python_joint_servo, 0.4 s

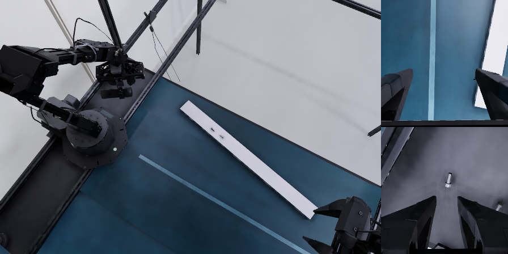R joints 95 -12 59 2 39 150, -216 -489 40, -7 -1 -100, 57 -82 -3, 19. L joints -21 -41 48 18 47 -30, -50 197 220, 0 -63 -78, -100 -1 0, 62. Camera 137 -27 950, -33 -19 -93, -50 87 0
right.servo_j([1.665, -0.218, 1.025, 0.031, 0.686, 2.614])
right.gripper.move(0.019)
left.servo_j([-0.366, -0.718, 0.837, 0.317, 0.829, -0.518])
left.gripper.move(0.062)

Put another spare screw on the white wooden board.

right.servo_j([1.663, -0.136, 1.027, 0.027, 0.649, 2.616])
right.gripper.move(0.020)
left.gripper.move(0.063)
